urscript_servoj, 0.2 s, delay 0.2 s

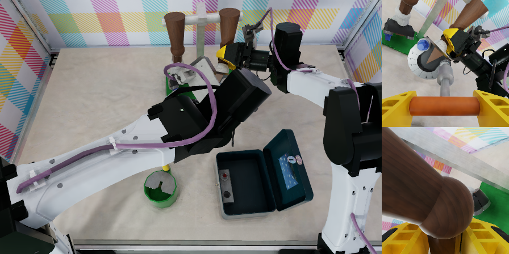R joints 9 128 91 20 -62 48, 530 -78 176, 31 94 -14, 38 -25 -89, 29. L joints -59 105 99 -36 -39 -75, 338 -64 260, 83 -18 -53, 22 -77 60, 64. Camera 1 -3 701, 49 2 -87, 0 -100 -2
servoj([0.1638, 2.2378, 1.5943, 0.3418, -1.0899, 0.8438]) # right
rq_move(177) # right
servoj([-1.0289, 1.8371, 1.7224, -0.6276, -0.6761, -1.3061]) # left
rq_move(83) # left

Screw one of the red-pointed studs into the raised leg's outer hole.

rq_move(255) # right
servoj([-1.0279, 1.8587, 1.7443, -0.6428, -0.6503, -1.3229]) # left
rq_move(113) # left
